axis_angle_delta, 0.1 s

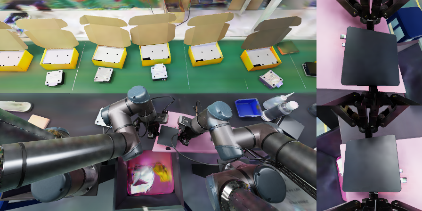R 186 -109 33, -17 35 -92, 93 -25 -26, 0. L 206 13 31, -32 -22 -92, -93 25 26, 0. Camera 72 5 750, 39 0 -92, 0 -100 0

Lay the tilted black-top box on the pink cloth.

right position: 0.0 -0.1 -0.2; rotation: 0.98 -0.20 -0.04 0.4; gripper: 0.0
left position: 0.0 -0.6 -0.2; rotation: -0.95 0.03 -0.31 0.5; gripper: 0.0
